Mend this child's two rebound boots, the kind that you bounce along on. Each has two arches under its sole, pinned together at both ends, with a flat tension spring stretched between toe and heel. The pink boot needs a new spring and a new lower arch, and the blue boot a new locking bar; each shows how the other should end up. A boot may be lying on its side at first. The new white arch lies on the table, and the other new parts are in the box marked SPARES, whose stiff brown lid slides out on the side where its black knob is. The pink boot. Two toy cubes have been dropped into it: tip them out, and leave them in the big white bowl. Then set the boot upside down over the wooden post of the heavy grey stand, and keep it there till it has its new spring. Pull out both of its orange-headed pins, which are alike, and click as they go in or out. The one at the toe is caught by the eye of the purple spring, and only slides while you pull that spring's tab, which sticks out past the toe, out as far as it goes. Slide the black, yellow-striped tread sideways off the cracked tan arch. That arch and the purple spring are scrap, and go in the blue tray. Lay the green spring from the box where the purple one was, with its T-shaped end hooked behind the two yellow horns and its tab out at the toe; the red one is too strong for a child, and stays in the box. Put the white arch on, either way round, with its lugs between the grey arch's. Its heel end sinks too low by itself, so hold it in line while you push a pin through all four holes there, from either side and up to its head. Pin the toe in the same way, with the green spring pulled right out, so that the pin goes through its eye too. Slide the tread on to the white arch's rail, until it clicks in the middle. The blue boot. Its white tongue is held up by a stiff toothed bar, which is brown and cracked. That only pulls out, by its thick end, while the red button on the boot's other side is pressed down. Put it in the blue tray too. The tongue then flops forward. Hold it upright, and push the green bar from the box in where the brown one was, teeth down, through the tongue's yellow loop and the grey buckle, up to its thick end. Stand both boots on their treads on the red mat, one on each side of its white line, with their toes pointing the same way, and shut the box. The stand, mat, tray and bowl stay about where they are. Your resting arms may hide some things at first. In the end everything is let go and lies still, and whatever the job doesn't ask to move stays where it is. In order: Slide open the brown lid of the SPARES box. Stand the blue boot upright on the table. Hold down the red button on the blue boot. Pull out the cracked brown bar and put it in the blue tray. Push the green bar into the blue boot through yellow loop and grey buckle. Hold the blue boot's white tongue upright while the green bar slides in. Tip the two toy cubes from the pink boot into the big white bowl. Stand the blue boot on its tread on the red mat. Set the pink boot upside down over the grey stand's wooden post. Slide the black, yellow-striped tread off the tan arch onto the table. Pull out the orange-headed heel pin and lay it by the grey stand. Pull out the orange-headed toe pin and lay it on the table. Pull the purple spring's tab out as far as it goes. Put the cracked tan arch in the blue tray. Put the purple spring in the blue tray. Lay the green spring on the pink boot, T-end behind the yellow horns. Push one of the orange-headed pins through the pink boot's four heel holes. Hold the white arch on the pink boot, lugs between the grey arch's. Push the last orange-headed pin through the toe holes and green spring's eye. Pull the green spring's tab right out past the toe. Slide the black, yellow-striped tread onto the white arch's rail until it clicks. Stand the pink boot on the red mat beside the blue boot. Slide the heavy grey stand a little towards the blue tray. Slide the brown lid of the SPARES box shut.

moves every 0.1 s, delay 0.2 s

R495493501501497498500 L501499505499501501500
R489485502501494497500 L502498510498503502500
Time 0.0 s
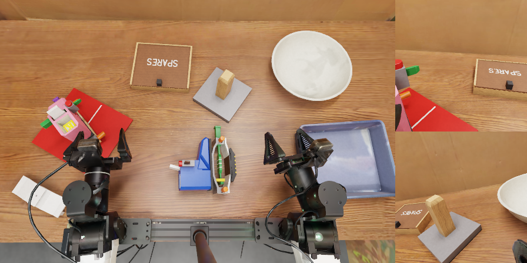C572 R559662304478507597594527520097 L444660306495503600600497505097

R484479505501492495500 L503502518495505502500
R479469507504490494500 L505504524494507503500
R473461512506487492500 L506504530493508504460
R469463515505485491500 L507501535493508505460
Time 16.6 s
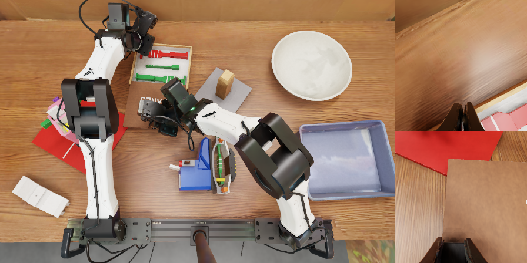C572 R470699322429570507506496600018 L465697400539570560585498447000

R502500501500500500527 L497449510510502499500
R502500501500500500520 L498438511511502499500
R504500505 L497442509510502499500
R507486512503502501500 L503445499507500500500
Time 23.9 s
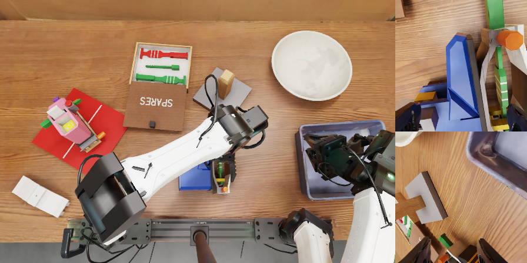C572 R576667297474577558528563428039 L514679294489598516598514484066

R528488501494513503500 L502510500
R525489501495511502500 L502510500
R523489500495511502500 L502510500
R524489500495511502500 L501508500
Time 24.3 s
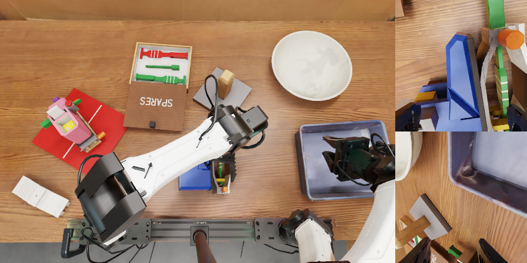C572 R586664295480581554509557418039 L514679294489598516598514484066

R520490501496509501500 L500505500
R517492500496508501500
R515493500496507502500
R514493500497506502500
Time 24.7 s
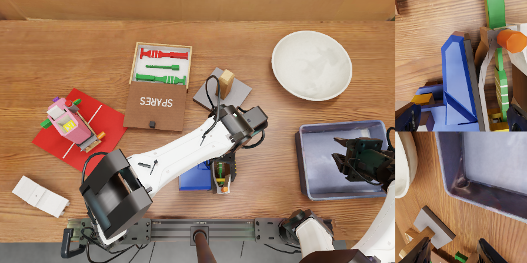C572 R592663294483584551498552414039 L514681294488598514598514485066

R513493500497505502500
R512493500498505501500
R512493501498505501500
R510493501498504501500
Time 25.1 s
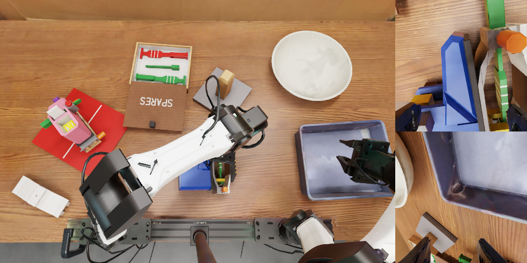C572 R595662293484586548489547412039 L514681294488598514598514485066

R508493503
R506493503
R505493504
R504493504
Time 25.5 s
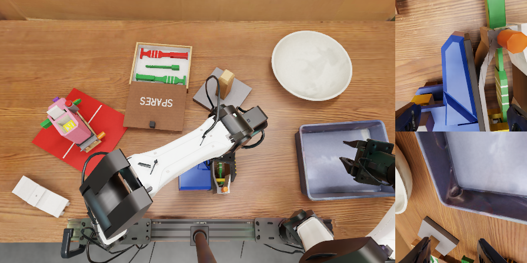C572 R596662293484587547485545412039 L514681294488598513598514484066

R504493504
R503495503
R501497502
hold
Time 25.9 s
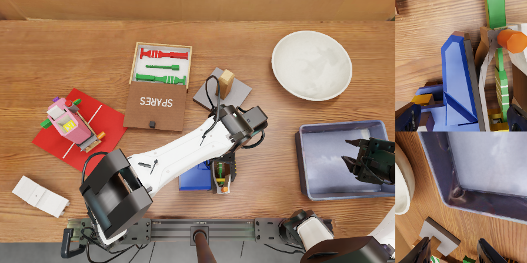C572 R597661293485587547485545412039 L514681294488598513598514484066

hold
hold
hold
L498503502501500501500
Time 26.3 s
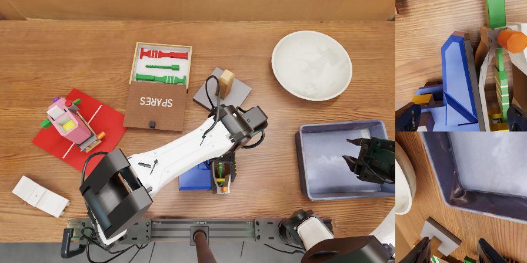C572 R598661294485587547485546412039 L514681294488598513598514484066

L495507503502500502500
L494513503502500503500
L493517503502500503500
L495512503
L494511502
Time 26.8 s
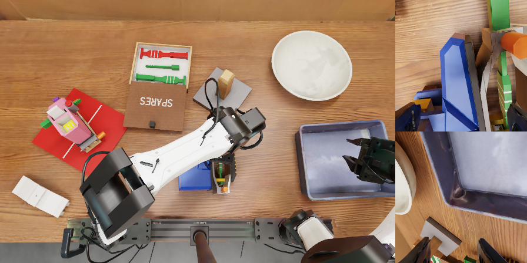C572 R598661294485587547485545412039 L514684294488598514598514485066

L496510503
L496510502
L496509502
L497508502
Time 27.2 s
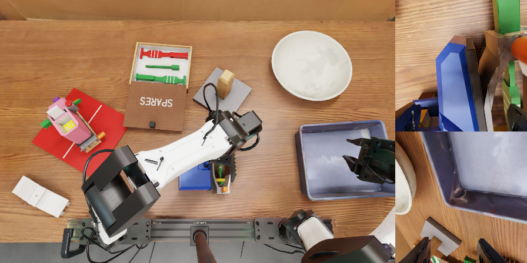C572 R598661294485587547485545412039 L513690295487598514598515485066

L498507502
L498507502500501500500
L499508502
L499505501
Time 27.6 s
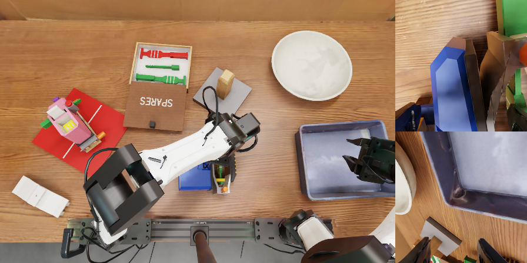C572 R598661294485587547485545412039 L512692295487598514598515485066

L499502500
hold
hold
hold
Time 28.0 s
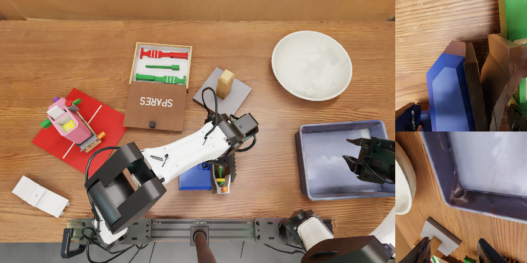C572 R598661294485587547485545412039 L512694295487598514598515484066

L500499500501500500460
L500499500501500500460
L500499500501500500460
L500499500500499500460
L500499500500499500460
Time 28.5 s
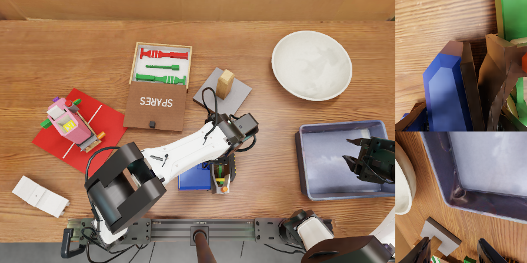C572 R598661294485587547485545412039 L512694295487598514598515484046

hold
L505486504503499497490
L510473508505499494490
L510467508506499494490
L511462508506499493490
L509464507505499494490
L508467506505500495490
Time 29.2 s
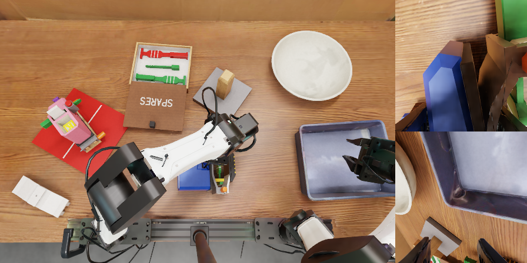C572 R598661294485587547485545412039 L512693295486598514597516484046

L507471505504500496490
L506473504503499497490
L508474506504499495490
L510476508505499494490
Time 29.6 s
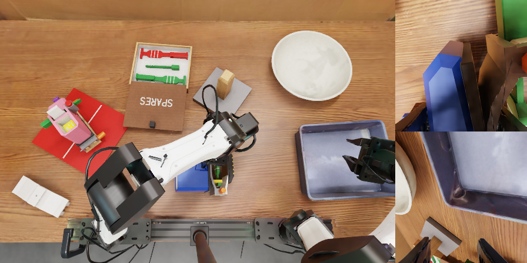C572 R598661294485587547485545412039 L510691294483598511597519483046

L511477508505500494490
L511477508505500494490
L511477508505499494490
L511477508505499494490
L509480507505499494490
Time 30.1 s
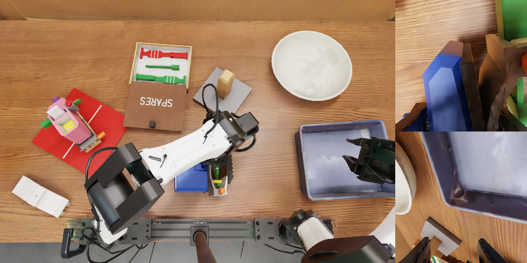C572 R598661294485587547485545412039 L510690294482598511597519483046

L505485503504500496490
L502490501502500498490
L501496501
hold
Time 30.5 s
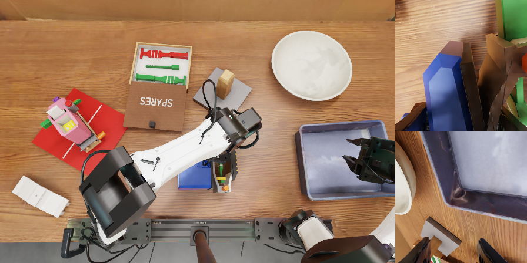C572 R598661294485587547485545412039 L512686295487598515598515484046

hold
hold
L501496500
L501492500
L503485499499501497490
